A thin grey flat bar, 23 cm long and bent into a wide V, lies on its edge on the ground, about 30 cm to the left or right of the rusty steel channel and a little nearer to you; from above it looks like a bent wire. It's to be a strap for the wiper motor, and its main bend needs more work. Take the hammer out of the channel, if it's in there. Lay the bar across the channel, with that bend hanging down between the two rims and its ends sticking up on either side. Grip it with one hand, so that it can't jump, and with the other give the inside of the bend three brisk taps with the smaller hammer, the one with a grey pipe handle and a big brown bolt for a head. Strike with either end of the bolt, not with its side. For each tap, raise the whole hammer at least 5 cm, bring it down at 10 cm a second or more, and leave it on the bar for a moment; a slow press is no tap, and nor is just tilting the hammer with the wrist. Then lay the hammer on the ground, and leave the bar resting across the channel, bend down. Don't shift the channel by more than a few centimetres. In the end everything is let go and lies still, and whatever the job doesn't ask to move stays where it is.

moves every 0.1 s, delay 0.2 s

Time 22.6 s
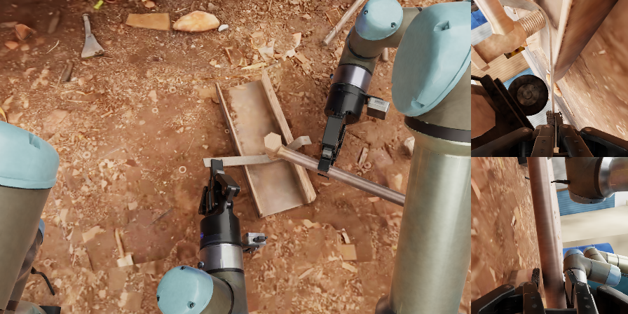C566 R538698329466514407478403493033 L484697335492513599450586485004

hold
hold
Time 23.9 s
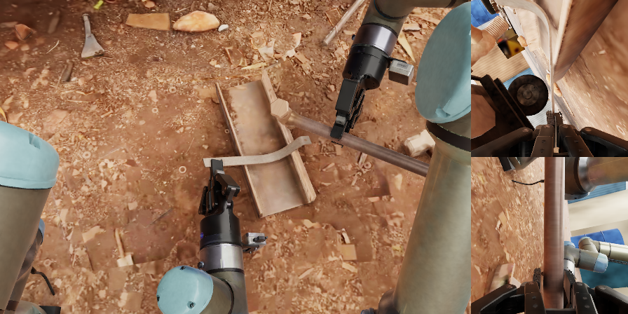C566 R542682339460524412468406489030 L484697335492513599450586485004

R505506514508509490490
R505509512508510489490
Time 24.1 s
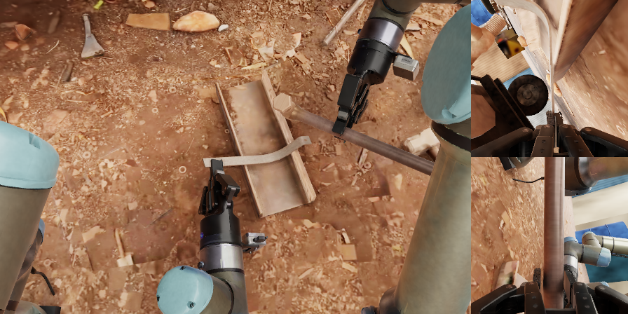C566 R544682342457529414463408487030 L484697335492513599450586485004

R505511512508510489490
R505511511508510488490
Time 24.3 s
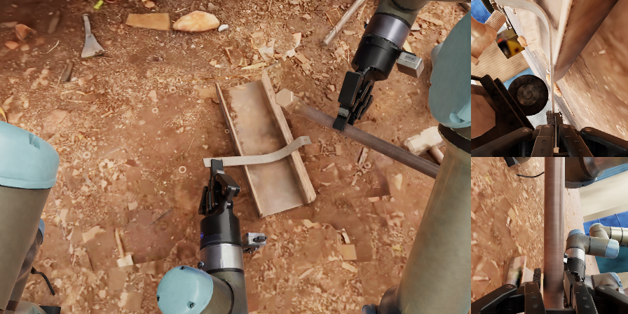C566 R545684345454538420454413484030 L484697335492513599450586485004

R505511511508510489490
R505510511509510489490
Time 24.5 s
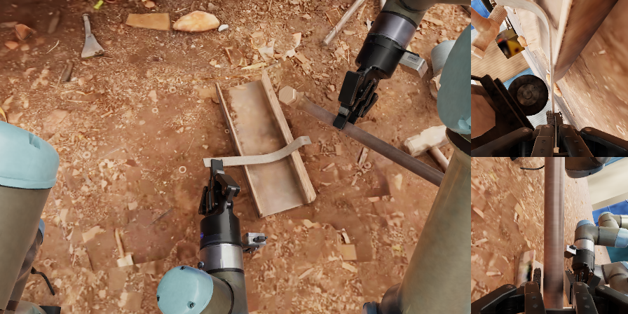C566 R546686347453546425447417483030 L484697335492513599450586485004

R505511512508510489490
R505510512508510488490
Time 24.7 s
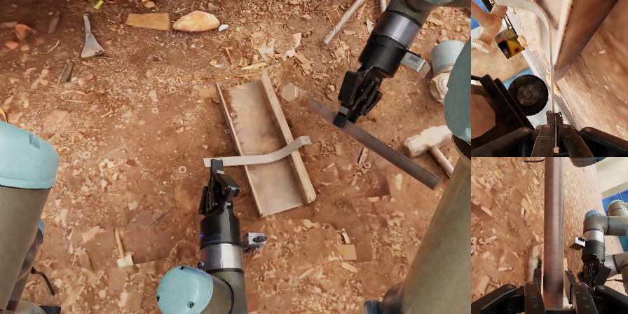C566 R546688348452551429441421483030 L484697335492513599450586485004

R505511512508510489490
R505510511509510489490
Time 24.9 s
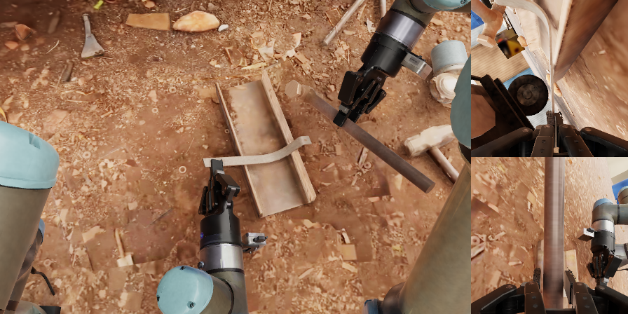C566 R547690351452559435435426483030 L484697335492513599450586485004

R506511511508510489490
R506511511508510488490
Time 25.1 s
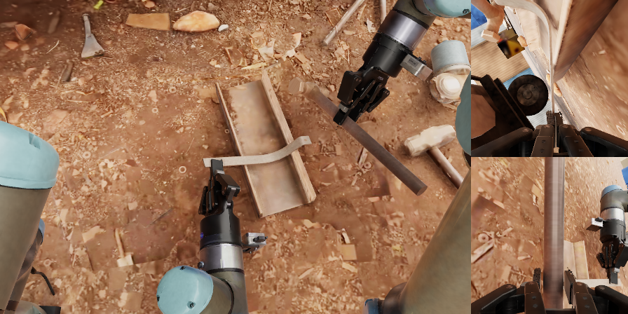C566 R548692353452567443427434483030 L484697335492513599450586485004

R506512511509511487490
R505512511510511487490
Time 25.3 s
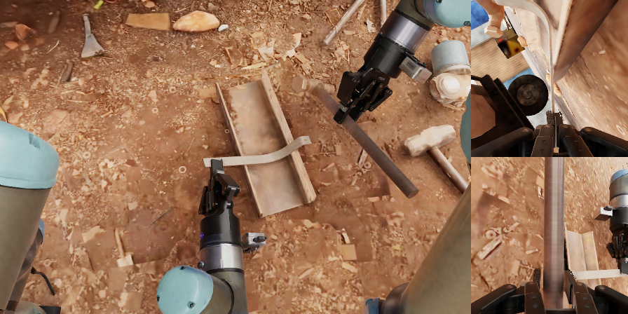C566 R549694355454572448423439485030 L484697335492513599450586485004

R504512508510512486490
R503513507510512486490
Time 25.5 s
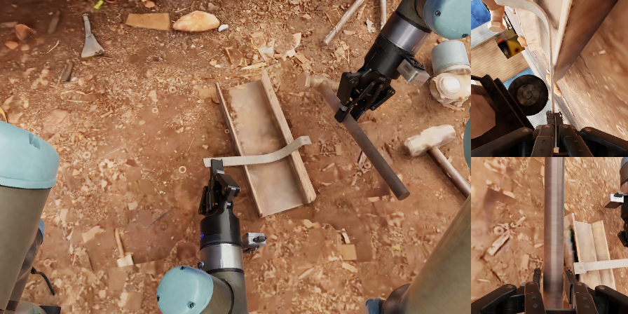C566 R550696357457578455417446487030 L484697335492513599450586485004

R502512504510512486490
R502512504510512486490
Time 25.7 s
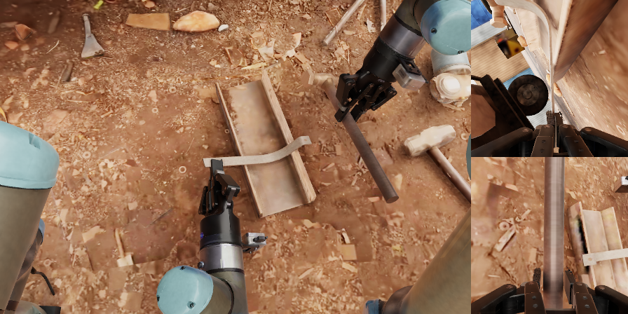C566 R551699358461584464411455490030 L484697335492513599450586485004

R501510503509511487490
R501510503509510488490
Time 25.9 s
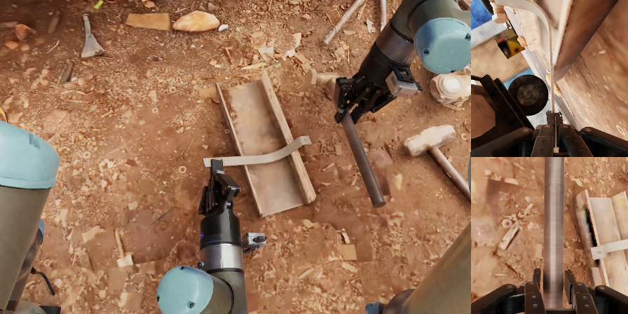C566 R551701359466590472407463495030 L484697335492513599450586485004

R501509503508509490490
R502508503508508490490
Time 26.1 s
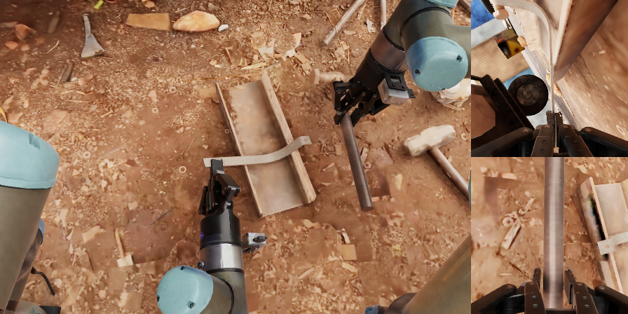C566 R552703360474595481404473501030 L484697335492513599450586485004

R501507503506507492490
R501506503506506492490
